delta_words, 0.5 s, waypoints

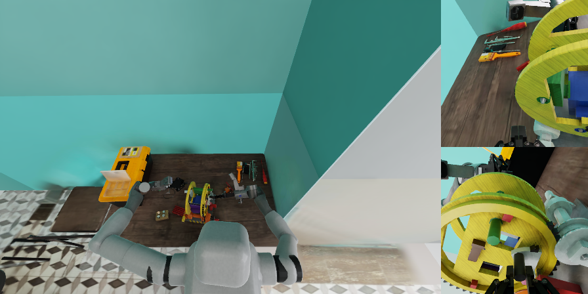R -56 1056 444, -99 11 -11, 6 92 40, 15. L -241 1013 524, 87 40 28, 16 31 -94, 0. Camera 1192, -1 77 64, 100 1 0

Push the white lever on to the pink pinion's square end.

R up 2 near 1 tipaway 4 open 15 L right 0 tipaway 0
